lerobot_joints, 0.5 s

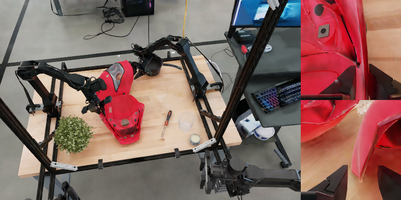R joints -42 125 80 -35 -71 -71, 151 -50 95, -68 66 -33, 73 67 -16, 25. L joints -6 83 45 -25 24 81, -110 152 88, -46 -36 -82, -5 93 -38, 7. Camera -888 5 1172, 61 -10 -79, -16 -99 0
{"right_j1.pos": -41.5, "right_j2.pos": 124.8, "right_j3.pos": 80.2, "right_j4.pos": -35.3, "right_j5.pos": -71.1, "right_j6.pos": -70.6, "right_grip.pos": 32, "left_j1.pos": -6.0, "left_j2.pos": 83.2, "left_j3.pos": 45.0, "left_j4.pos": -25.3, "left_j5.pos": 24.0, "left_j6.pos": 80.5, "left_grip.pos": 9}

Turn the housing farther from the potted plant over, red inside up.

{"right_j1.pos": -38.4, "right_j2.pos": 123.5, "right_j3.pos": 76.3, "right_j4.pos": -23.9, "right_j5.pos": -70.5, "right_j6.pos": -61.9, "right_grip.pos": 33, "left_j1.pos": -6.1, "left_j2.pos": 83.2, "left_j3.pos": 45.0, "left_j4.pos": -25.3, "left_j5.pos": 24.0, "left_j6.pos": 80.5, "left_grip.pos": 0}
